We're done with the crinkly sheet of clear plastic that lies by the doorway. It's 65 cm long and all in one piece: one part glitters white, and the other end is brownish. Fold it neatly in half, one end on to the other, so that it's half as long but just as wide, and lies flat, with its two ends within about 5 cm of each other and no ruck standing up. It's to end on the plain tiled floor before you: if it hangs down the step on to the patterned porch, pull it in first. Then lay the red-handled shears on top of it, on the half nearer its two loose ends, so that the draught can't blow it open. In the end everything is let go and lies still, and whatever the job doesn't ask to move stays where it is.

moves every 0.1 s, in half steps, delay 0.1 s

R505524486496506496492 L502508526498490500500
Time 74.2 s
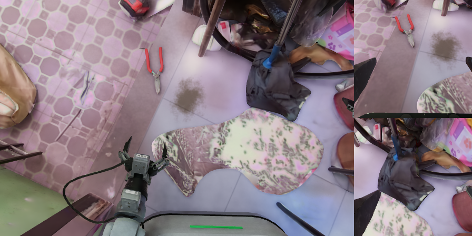C585 R621669283487583555597499525102e671570169 L483707255513559580598502482102e452632113

R512548475495510491492 L504518551496480502500
R512588459481514488480 L514526588496468502500
R518610453471516483484 L516536608494460501500e571612601
R516600461471512485480 L523540623490460499500e573614631
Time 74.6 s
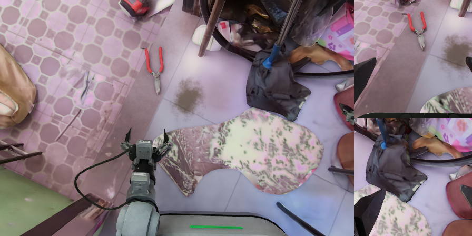C585 R625681277498587548598492517087e672577172 L482712266497562578600504500102e463644122

R515580471473508488488 L525544627488464501500
R514556479479506492489 L527546627486466499500
R511538487485504493494 L525552623482468498500e550566679
R513532487487502491492 L521554622474474498500e512548698
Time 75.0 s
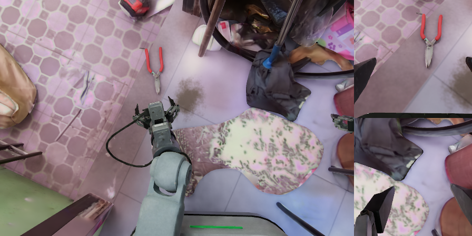C585 R627696271508594533598488513070e671591179 L485722289477570568596506527102e479662150

R510536483485502493494 L521552624470480501500
R514550473479502488487 L516542612468488499495
R519562466475502486489 L518540594466498497495e494484678
R523582446472504479479 L506528569470502497500e450474650
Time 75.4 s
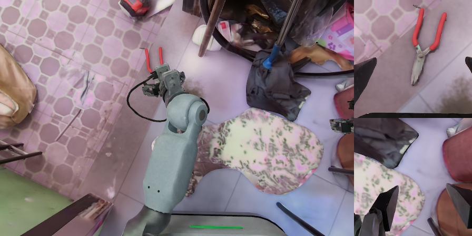C585 R629705266514597520598483513058e670592189 L490732310472584547592511537099e481666187

R532596431468506473484 L495516552476506502500
R527602422474510472485 L493508535480510502500
R529600424483512470492e464550567 L498506528480510500500e433454596
R524582438494514473500e467540557 L488500527482512502500
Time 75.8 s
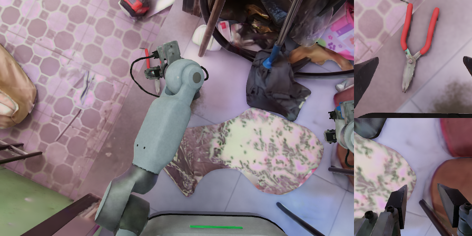C585 R634723254532595502594468511038e665600203 L491736319476592532594514531097e471660211

R524560460502514476500 L488496527482512502500
R518536480506510482500 L490496519480514500500e441426593
R509526485505506488500 L486492519482514500500e441416593
R505512494503504494500 L476486520486514503500
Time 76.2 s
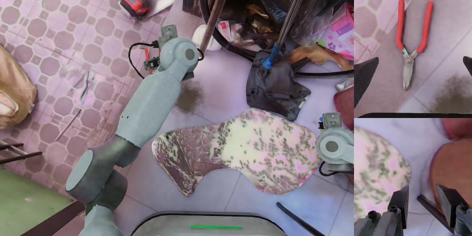C585 R638734247546589500589454502035e660607211 L491736322482597518597515519097e458645231

R502506496e494494518 L480486516486514503500
Re496488518 L483488513488514501500e473408572
L479486514490512503500
L473486512490512505500
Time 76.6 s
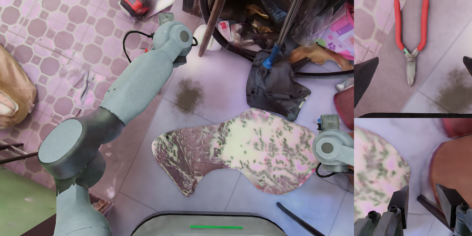C585 R638734247547588500588453502035e659607213 L491735323485598511599514510097e452631243

L479486508490512501500e501406558
L473480510494512503495
Re497490514 L469480509494510503495
Re497488516 L471480505496508496500e493422530
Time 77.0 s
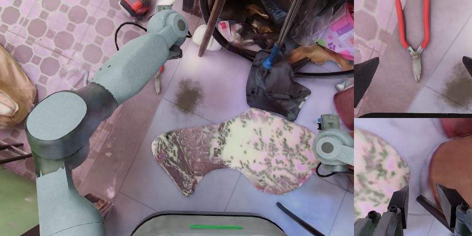C585 R638734247547588500588453502035e659607213 L490732323488599505599512502095e451614253

L463474509503506494500
L470488501509494491500
L488506499515486487500
L505512494513488489500e469490489
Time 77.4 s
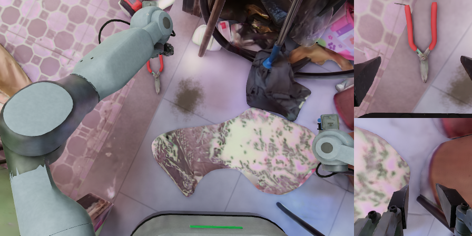C585 R638734247547588500588453502035e658606215 L484729325493599509600507504092e446605255

L505512492509490493500e482488496
Re497490512 L502504496504496496500
Re497490512
hold
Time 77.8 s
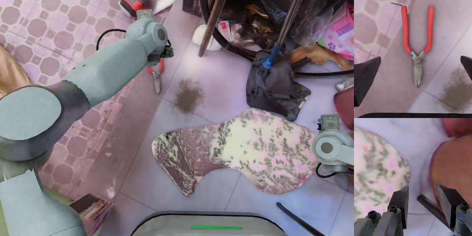C585 R638734247547588500588453502035e658605216 L485731324497599514600501509092e442604253

hold
hold
R509522495
R517544491
R531572487500500500490
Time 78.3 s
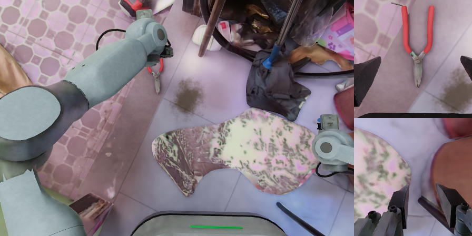C585 R639738247547588500588453501035e657607217 L485731324497599514600501509092e442604253

R540590483498500498490
R544584482498502498489
R537572485498502498494
R529548491
